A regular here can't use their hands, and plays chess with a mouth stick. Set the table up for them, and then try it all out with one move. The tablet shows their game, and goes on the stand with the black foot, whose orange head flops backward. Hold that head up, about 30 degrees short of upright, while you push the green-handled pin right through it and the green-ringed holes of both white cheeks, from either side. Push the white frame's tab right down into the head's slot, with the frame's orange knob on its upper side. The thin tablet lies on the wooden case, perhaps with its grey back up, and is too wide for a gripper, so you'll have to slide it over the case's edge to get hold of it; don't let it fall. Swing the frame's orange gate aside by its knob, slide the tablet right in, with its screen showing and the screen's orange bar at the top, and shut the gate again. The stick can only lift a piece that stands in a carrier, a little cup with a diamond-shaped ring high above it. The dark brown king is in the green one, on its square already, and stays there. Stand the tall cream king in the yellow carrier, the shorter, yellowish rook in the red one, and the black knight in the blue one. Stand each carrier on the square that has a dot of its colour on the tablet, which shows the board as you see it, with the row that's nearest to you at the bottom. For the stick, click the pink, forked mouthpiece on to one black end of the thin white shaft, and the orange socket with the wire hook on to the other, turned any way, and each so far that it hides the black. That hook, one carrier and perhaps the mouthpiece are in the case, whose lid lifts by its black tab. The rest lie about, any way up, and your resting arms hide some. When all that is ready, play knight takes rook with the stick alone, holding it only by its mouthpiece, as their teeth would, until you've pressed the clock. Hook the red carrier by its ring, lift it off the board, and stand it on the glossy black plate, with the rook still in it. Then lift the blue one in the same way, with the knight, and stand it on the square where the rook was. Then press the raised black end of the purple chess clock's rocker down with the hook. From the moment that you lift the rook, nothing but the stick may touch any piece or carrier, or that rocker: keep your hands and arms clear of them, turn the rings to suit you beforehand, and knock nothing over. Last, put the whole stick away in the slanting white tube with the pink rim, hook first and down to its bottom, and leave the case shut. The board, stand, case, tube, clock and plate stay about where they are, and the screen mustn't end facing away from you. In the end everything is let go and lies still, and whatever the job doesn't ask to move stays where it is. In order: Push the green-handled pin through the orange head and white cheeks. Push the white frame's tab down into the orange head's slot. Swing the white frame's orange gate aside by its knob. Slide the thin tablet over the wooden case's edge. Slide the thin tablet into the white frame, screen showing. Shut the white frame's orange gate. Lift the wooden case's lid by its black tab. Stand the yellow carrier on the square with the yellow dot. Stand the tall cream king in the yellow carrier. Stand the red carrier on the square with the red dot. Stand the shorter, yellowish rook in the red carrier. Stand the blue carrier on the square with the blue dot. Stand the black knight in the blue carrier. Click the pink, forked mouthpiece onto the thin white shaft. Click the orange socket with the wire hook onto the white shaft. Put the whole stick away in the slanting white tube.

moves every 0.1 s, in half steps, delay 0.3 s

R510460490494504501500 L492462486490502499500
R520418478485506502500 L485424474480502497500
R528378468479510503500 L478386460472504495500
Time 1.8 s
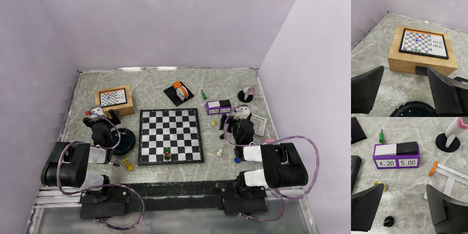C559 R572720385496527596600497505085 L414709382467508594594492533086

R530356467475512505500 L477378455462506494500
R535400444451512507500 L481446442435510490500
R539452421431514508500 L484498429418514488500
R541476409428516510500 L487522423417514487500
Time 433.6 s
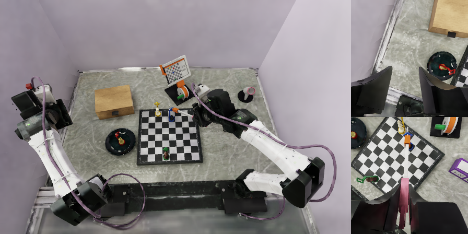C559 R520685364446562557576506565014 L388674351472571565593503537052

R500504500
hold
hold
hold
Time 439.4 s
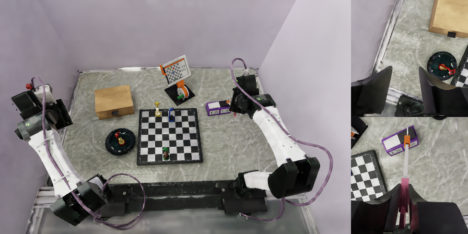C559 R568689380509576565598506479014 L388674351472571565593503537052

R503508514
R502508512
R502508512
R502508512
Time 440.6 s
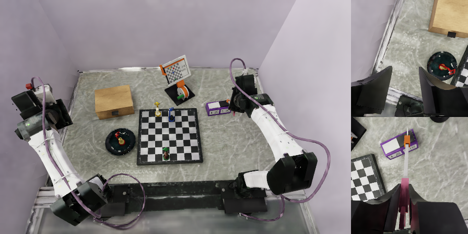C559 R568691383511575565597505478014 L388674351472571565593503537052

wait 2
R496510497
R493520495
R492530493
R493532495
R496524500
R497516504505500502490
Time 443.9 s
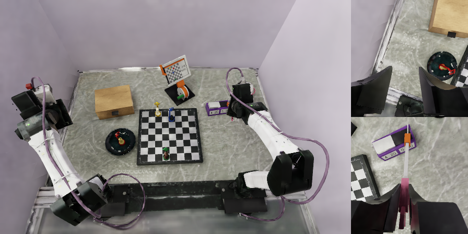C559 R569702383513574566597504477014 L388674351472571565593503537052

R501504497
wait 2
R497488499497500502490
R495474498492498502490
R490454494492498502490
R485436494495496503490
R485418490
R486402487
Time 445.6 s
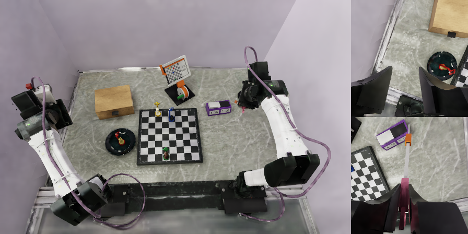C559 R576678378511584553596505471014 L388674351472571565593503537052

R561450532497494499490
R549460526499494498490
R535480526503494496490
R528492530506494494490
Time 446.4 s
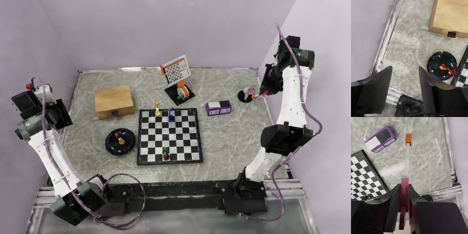C559 R593668384509592539594505467014 L388674351472571565593503537052

R524502551516498491490
R526504554517498490490
R526504554517498490490
R526500552517498490490
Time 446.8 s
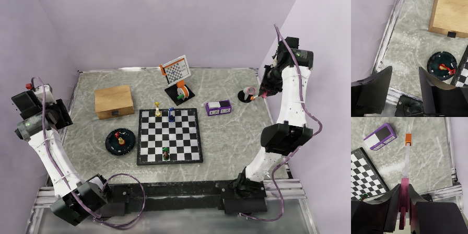C559 R593670384507592537594505468014 L388674351472571565593503537052

R525494550517498490490
R524492548517498490490
R525492545517498490490
R524490544517498490490
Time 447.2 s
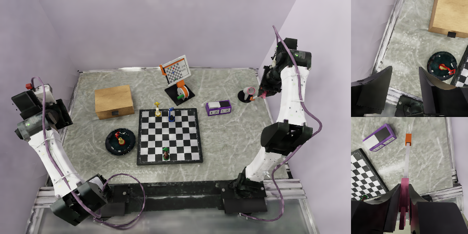C559 R593672385507593537594505468014 L388674351472571565593503537052

R524488544517498490490
R522490540516500491490
R517490534515500494490
R512488525513500495490
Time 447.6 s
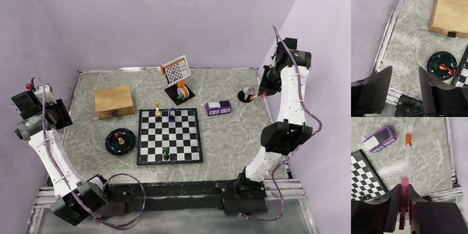C559 R594672386508592538595505468014 L388674351472571565593503537052

R507486517509500495490
R504490507505500497490
R500492500
R502494499
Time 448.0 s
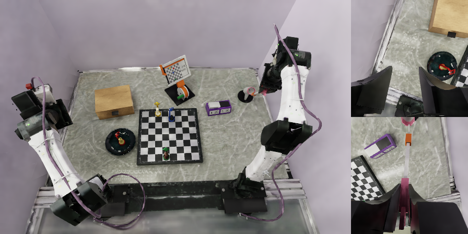C559 R596672391509590543595505469014 L388674351472571565593503537052

R499494498
R501494497
R499494498
R500496496
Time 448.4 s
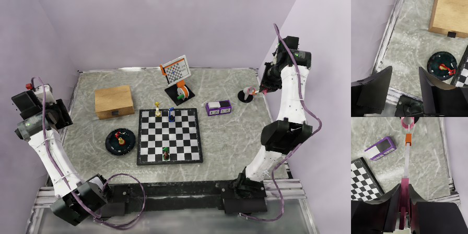C559 R596671391510589544595505469014 L388674351472571565593503537052

R498498497
R498500497
R498500497
R500500496
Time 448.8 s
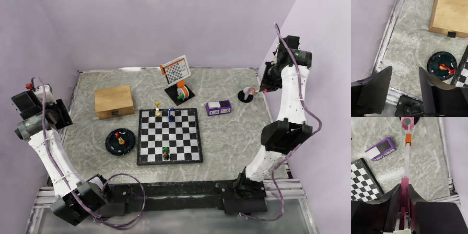C559 R596671392510589544595505469014 L388674351472571565593503537052

R500500496
R500500496
R496506500
R492510502500498500490
R491514505
R495518507
R494522510502496499490
R493520513
R494514510
R493504508
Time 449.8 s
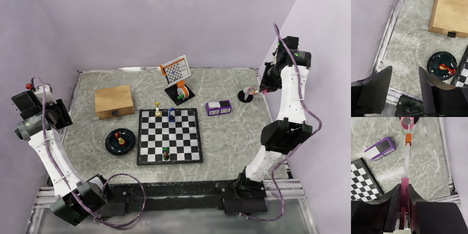C559 R597672392510589544595504469014 L388674351472571565593503537052

R492500507
R492502502
R492502502
R491502500
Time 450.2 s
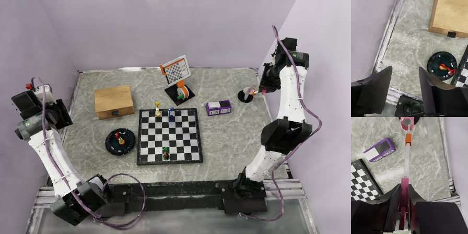C559 R597674393510589544595504469014 L388674351472571565593503537052

R493500499
R496494500
R499494498
R500496500
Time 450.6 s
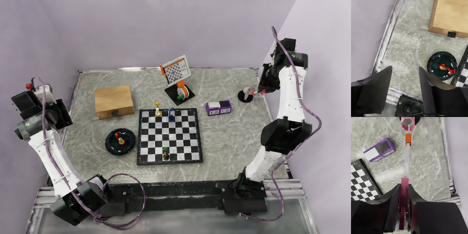C559 R596675393510589544595504470014 L388674351472571565593503537052

hold
hold
hold
hold
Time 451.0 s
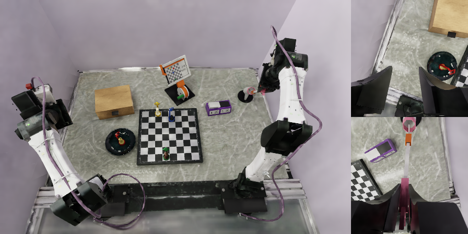C559 R596674393510588546596504471014 L388674351472571565593503537052

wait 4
R502506503
R502512508
R502514512
R503518514
R505520518
R504524520497500499490
R505522518
R504520516
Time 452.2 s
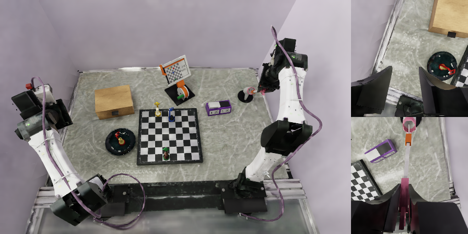C559 R596674393510588546596504471014 L388674351472571565593503537052

R503520514
R504520511
R504520511
R503518510
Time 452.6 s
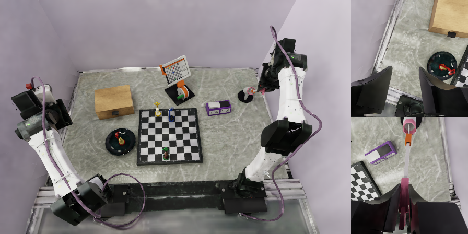C559 R596674394510588547596504471014 L388674351472571565593503537052

R503518510
R501512506
R501504502
hold
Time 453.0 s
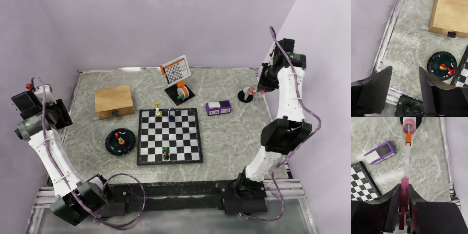C559 R596676395510588546596504471014 L388674351472571565593503537052

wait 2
R501498502
R502498508
R502500512
R503500517
R503496514
R502486512
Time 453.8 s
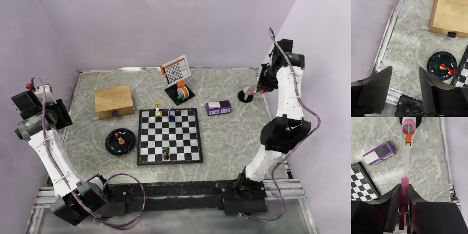C559 R597678396510589544596504471014 L388674351472571565593503537052

R502480508506500499490
R502480508506500499490
R501482506
R501482506
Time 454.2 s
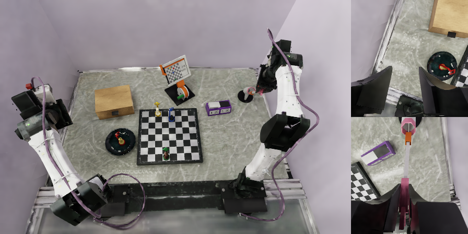C559 R597680397510590542596503471014 L388674351472571565593503537052

R500486504
R500492500
hold
hold
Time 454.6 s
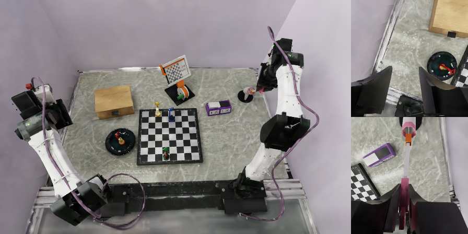C559 R597678398510589545596504471014 L388674351472571565593503537052

R498502497
R500502496
hold
hold
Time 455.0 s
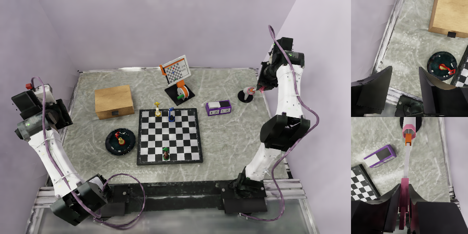C559 R597677399510588546596504471014 L388674351472571565593503537052

hold
hold
hold
hold
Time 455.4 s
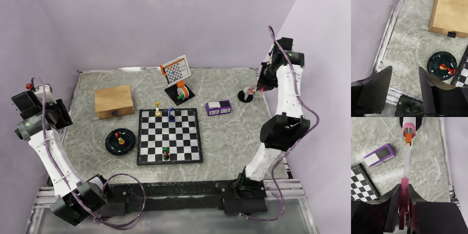C559 R597677398510589545596504471014 L388674351472571565593503537052

R501506506
R503510510
R507514512
R510514515
R510512515
R510512517
R511512519
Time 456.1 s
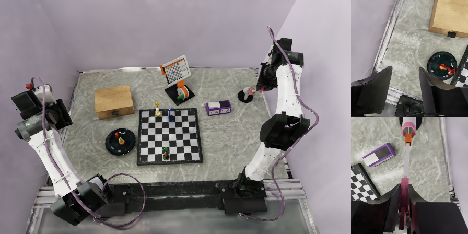C559 R597679398510589544596503471014 L388674351472571565593503537052

R510510517
R510510513
R508506510
R508504510
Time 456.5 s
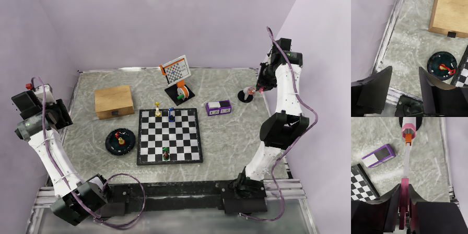C559 R597680400510589544596503471014 L388674351472571565593503537052

R507504508
R507504508
R506506506
R502506503
R502508499
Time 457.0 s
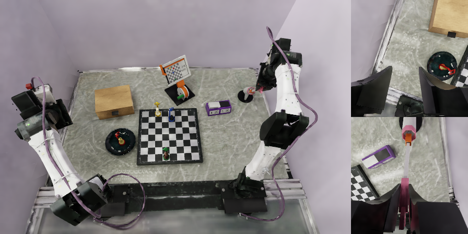C559 R598680400510589544596503472014 L388674351472571565593503537052

R501506497
hold
hold
hold
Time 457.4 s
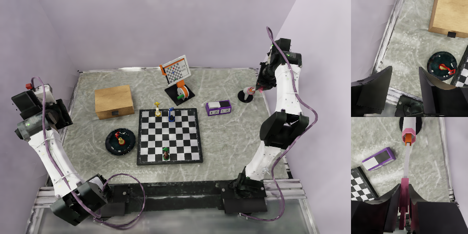C559 R598681402510589545596503472014 L388674351472571565593503537052

hold
R501514506502500499490
R504530516503500498490
R506542524505498497490
R508538530509498495490
R508534535511498496490
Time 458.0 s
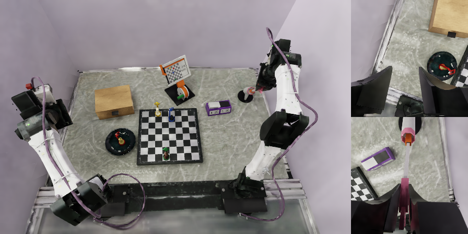C559 R598683402510589544596503471014 L388674351472571565593503537052

R508534535510498497490
R506520524508498498490
R506520524507498496490
R505524522505498497490
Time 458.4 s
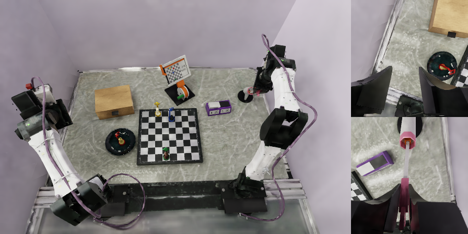C559 R599691405511589545596503472014 L388674351472571565593503537052

R505528522
R504520516
R504520516503500498490
R503520514
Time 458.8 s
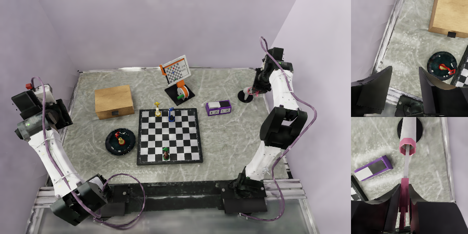C559 R600695407511587548596502473014 L388674351472571565593503537052

R502520512
R502518512
R504520511502500499490
R504524511
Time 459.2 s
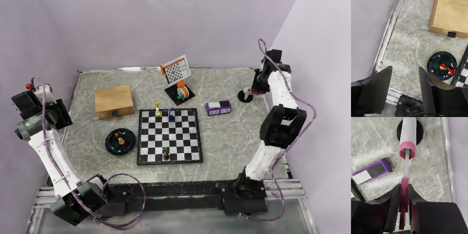C559 R600697409511587549596502474014 L388674351472571565593503537052

R503520510
R502514508
R501510506
R502508503
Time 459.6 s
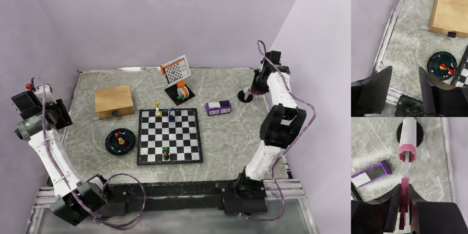C559 R600699410512586550596502474014 L388674351472571565593503537052

R501506502
R500504500
hold
hold
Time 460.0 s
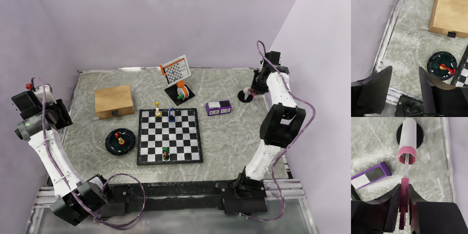C559 R601700411512586550596502474014 L388674351472571565593503537052

R500502500502500499523
R500500500502500499523
R500500500502500499522
R502494499
R502494499
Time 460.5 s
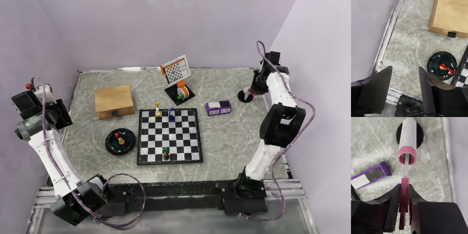C559 R601701411512586550596502474014 L388674351472571565593503537052

R502494499
R499494498
R499494498
R500494500
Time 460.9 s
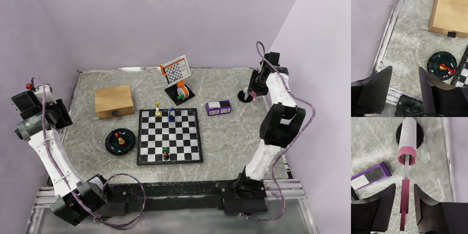C559 R601702411512586550596502474036 L388674351472571565593503537052

R502494499
R502494499
R502494499
R500494500
R500494500
R500494500
R500494500
R500494500
R500494500
R500494500
R500494500
R499476494
R499460489
R497444486
R496432484
R495420482
R495418475
R494414469
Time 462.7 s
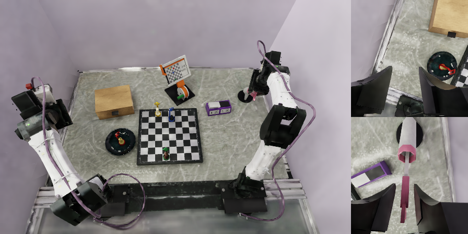C559 R601698410512586550596502474036 L388674351472571565593503537052

R492414465494500501500
R491442468492500502500
R494472473490500503500
R496506480488500502500
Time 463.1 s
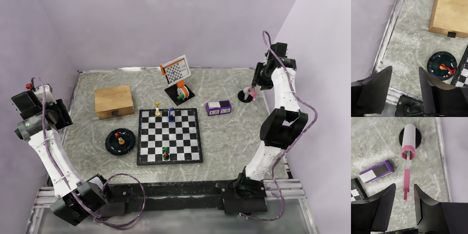C559 R600687410512584553596502474036 L388674351472571565593503537052

R497514483488500502500
R498510492492500502500
R500508496494500501500
R499506498
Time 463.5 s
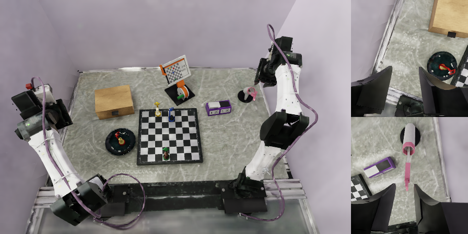C559 R600679407512584553596502474036 L388674351472571565593503537052

R499506503
R500508504
R500510504
R501510506
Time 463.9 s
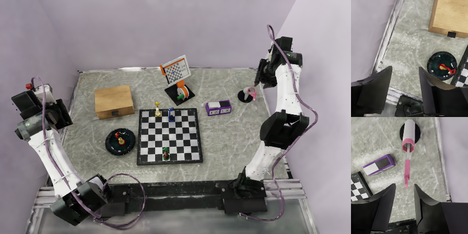C559 R600678405512585551596502474036 L388674351472571565593503537052

R502510503
R502506503
hold
hold
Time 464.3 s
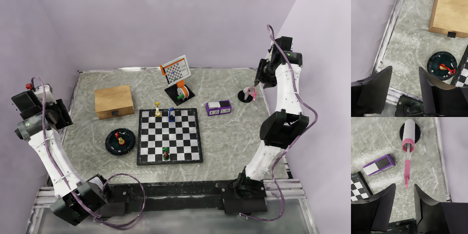C559 R600679406512586550596502474036 L388674351472571565593503537052

hold
hold
hold
hold
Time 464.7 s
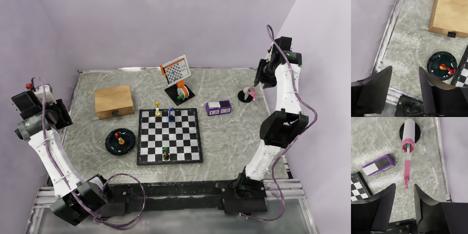C559 R600680406512586550596502474036 L388674351472571565593503537052

hold
hold
hold
hold
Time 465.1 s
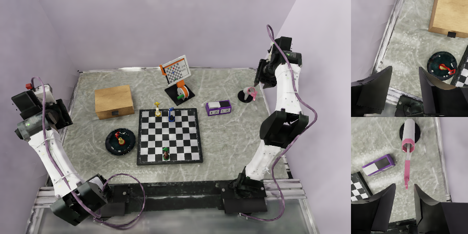C559 R600680406512586550596502474036 L388674351472571565593503537052

hold
hold
hold
